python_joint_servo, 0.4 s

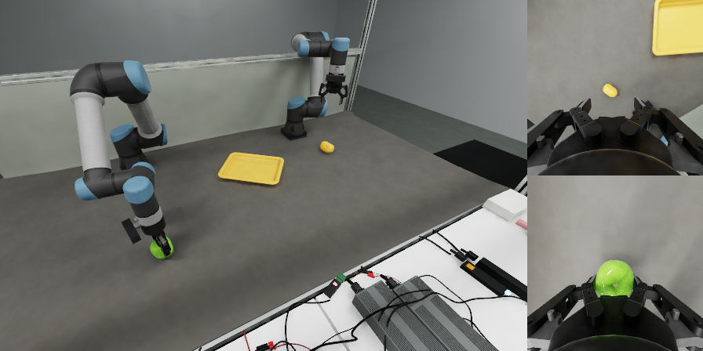R joints -184 -55 95 -129 -90 68, 649 -440 43, -1 0 -100, -96 -29 1, 63. L joints -203 -118 116 -88 -89 18, 325 533 337, 1 2 -100, -66 -75 -2, 85. Camera 1279 -327 760, -72 34 -60, 43 90 0
right.servo_j([-3.219, -0.968, 1.662, -2.259, -1.569, 1.195])
right.gripper.move(0.063)
left.servo_j([-3.546, -2.055, 2.024, -1.544, -1.556, 0.309])
left.gripper.move(0.085)

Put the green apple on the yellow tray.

right.servo_j([-3.224, -0.970, 1.668, -2.265, -1.564, 1.189])
right.gripper.move(0.023)
